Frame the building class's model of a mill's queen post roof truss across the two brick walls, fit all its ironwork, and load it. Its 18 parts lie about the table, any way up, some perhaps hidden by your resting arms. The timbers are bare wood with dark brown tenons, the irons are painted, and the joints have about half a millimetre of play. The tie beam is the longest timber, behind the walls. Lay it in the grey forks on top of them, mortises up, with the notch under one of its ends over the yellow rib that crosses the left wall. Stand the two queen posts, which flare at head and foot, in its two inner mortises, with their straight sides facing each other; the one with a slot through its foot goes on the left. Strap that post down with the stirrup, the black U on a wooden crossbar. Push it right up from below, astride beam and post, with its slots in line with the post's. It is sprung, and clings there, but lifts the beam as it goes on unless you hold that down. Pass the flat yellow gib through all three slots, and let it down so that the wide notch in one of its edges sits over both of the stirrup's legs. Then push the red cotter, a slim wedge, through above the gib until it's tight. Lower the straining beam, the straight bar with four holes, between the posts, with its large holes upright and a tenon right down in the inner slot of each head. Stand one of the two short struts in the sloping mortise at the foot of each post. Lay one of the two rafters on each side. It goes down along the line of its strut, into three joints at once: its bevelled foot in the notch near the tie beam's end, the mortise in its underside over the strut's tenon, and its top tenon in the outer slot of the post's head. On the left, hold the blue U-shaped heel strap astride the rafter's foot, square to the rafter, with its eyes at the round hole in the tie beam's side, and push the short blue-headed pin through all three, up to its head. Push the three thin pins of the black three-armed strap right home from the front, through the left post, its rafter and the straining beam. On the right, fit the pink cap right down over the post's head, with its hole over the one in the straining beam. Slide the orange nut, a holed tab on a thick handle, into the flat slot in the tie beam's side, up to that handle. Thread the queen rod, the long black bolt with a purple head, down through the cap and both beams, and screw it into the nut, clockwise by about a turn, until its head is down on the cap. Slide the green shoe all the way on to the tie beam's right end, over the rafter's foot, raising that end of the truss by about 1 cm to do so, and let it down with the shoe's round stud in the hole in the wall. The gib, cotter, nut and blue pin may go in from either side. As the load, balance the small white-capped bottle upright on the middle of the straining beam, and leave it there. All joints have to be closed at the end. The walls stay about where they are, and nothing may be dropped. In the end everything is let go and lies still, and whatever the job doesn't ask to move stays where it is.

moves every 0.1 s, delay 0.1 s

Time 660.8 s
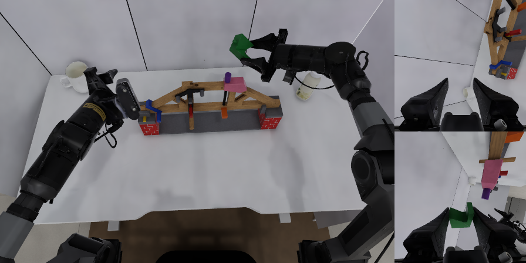C563 R528628376419535547461527412046 L452625349516542589520587456053

R466461498515498509490 L520485515510512514500
R476468499512499507490 L517487512508510511500
R480472499510500506490 L518487512509511512500
R483474499509500505490 L521486512510512513500
R489478500507500504490 L525485513512513515500
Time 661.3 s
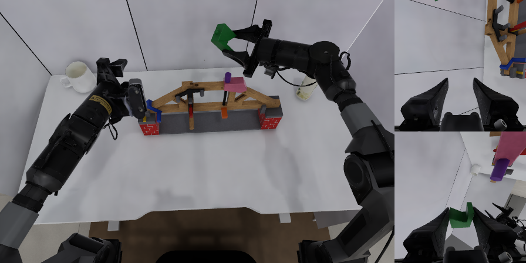C563 R516619375415522548461535415046 L457621353521535591498593464053

R494482500505500503490 L527484513513514515500
R499487501503500502490 L528484513513514516500
R501489502503501502490 L528485512513514516500
R501490501503501502490 L529486511513514516500
R501491501503501502490 L530487510513514516500
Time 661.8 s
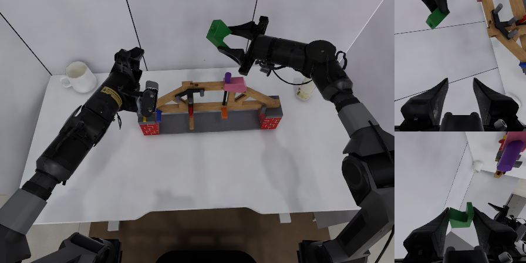C563 R513616375415519549461538416046 L466616357531527591472594482053

R501492501 L531487508514514516500
R501494500 L532488507514514516500
R501495500 L532488507514514516500
R501497500 L532488506514513516500
L533489505514513515500
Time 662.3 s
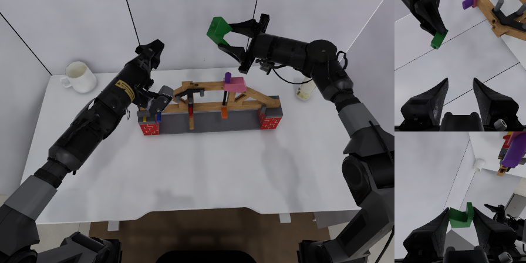C563 R513614375415517549460539417046 L477612360541519589449586505053

L534490504515514515500
L535491503515514515500
L535492502515514515500
L536493502515514515500
L535494501514513514500
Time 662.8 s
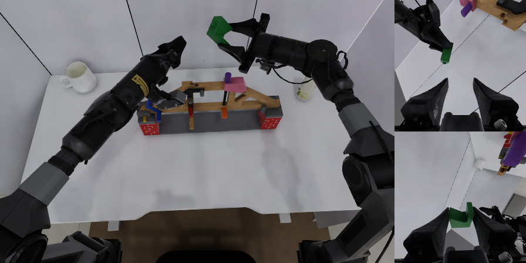C563 R513614375415516550459539417046 L488610362553513584435570530053

L527496500510510510500
L523497500509508508500
L521498501508507506500
L521498501507507506500
L518498501505506503500
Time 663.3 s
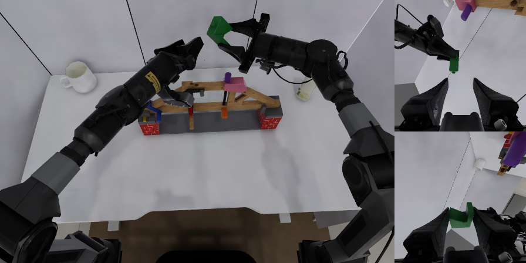C563 R513614375415516550459539417046 L497609363560510579430554546053

L515498501504505501500
L514499501504505502500
L514498502503504502500
L514498503502504501500
L513499502502504500500
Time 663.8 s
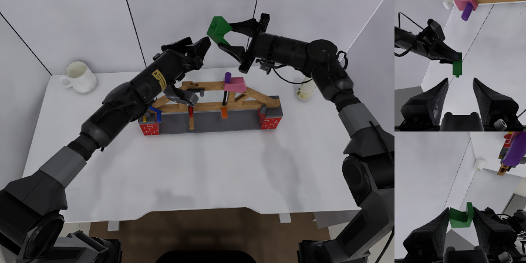C563 R513614375415516550459539417046 L501609364563509577429548552053

L510500501501503500500
L508500499
L507498499
L506499499
L505499499
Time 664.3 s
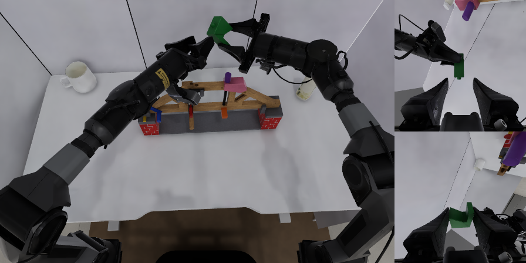C563 R513614375415516550459539417046 L502609364564509576430547553053

L505499499
L505499499
L503499500
hold
hold
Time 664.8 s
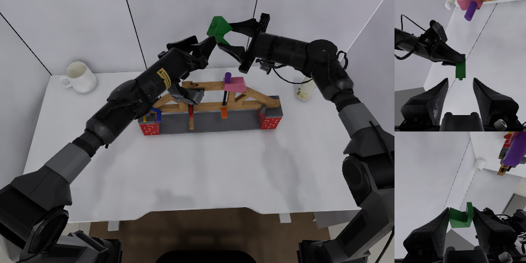C563 R513614375415516550459539417046 L504609364565509575431547554053

hold
hold
hold
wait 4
L505501506501500500487
L509502511501501500487
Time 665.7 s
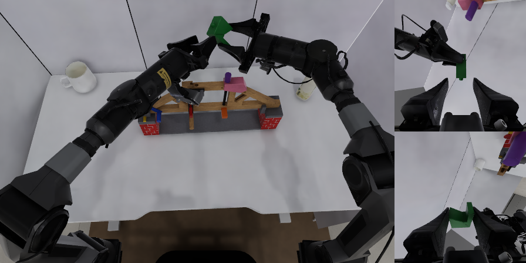C563 R513614375415516550459539417046 L504609364565509575431547555049

L510502512501501500494
L509502511
L508500509
L506500506
L506500504
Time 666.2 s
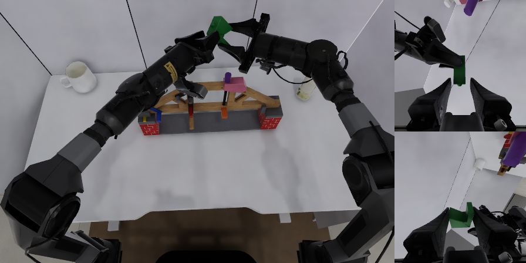C563 R513614375415516550459539417046 L507610369566508575431547556040

L506500504
L507500505
L505500504
L504501503
L504502503
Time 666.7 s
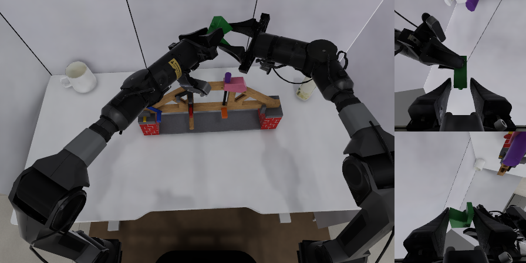C563 R513614375415516550459539417046 L510610371567507574432547556040

L502502502
L501502501
hold
hold
L500501501499499501460
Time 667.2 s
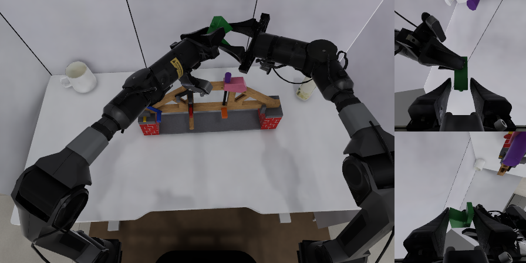C563 R513614375415516550459539417046 L510610372567507574432547557040

L499501501499499501460
L500501500500499500474
L500501500500499500474
L500502500500499501474
L499502500
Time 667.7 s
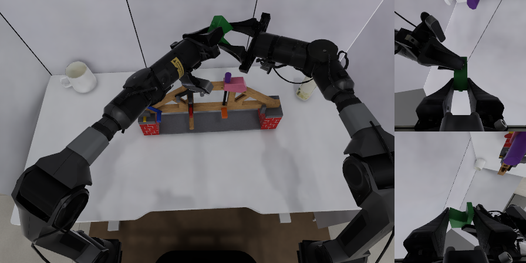C563 R514614375415516550459539418046 L511609372566507575432547556026

L499502500
L499502500
hold
R500501500499500500514 L488499504501500499490
R500501500499500499513 L477496508503499499490
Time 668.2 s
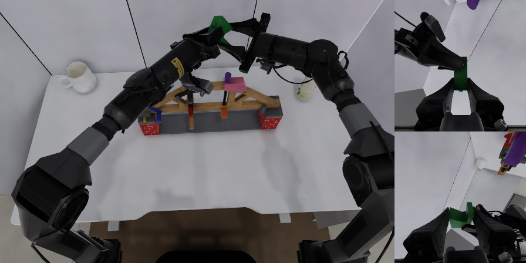C563 R514614375415516550459539417047 L511610372566507575432547556026

R499500500499500500510 L466493509505499498490
L459485509507499496490
L460479506509500495490
L460475503510500494490
L458475500510500493490
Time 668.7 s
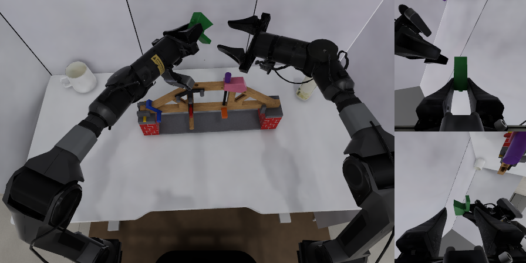C563 R514614375415516550459538417058 L497610377563505577430545555026

L459476499510499493490
R500501500 L459476496510499492490
R500502500501499500500 L458476494510499492490
L459476492510500492490
L459477488509500490490
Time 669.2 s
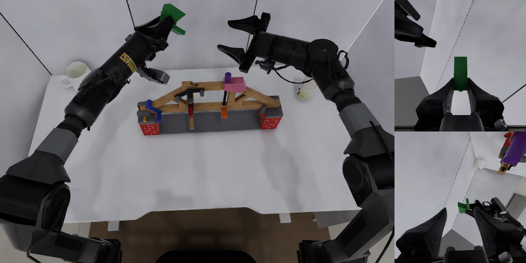C563 R514613375415516550459539417058 L480606379560494580431545556026

L459478483509500488490
L462479481508501487490
R507501497 L470483477505503484490
R514499493 L478488473502506481490
R518498489 L493494472497509479490
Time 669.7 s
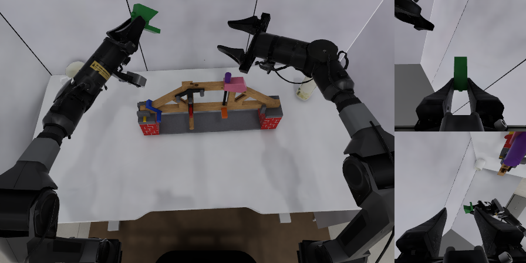C563 R514614375415516550459539418058 L465603374558482580437553557026

R521494487 L505498474494510479490
R515491475502496501500 L514502477491511481490
R509490464503493501500 L520504478490512482490
R491491462503490501477 L521503481491511485490
R476493465504488501477 L519500483492509487490
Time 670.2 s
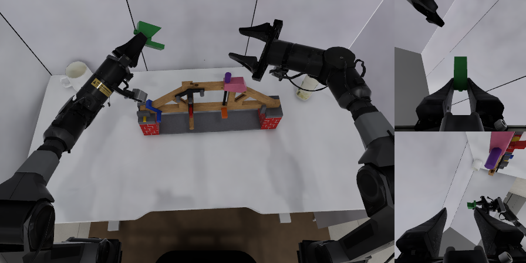C563 R520613367413516547462540417052 L469608366562481576458574553026

R473495473503490501490 L514497486495507490490
R466497475502490501500 L511495489497506491490
R465498477502491501500 L508496491497504493490
R467498480502492501500 L506495492498504493490
R472499488502494501500 L503493494500502494490
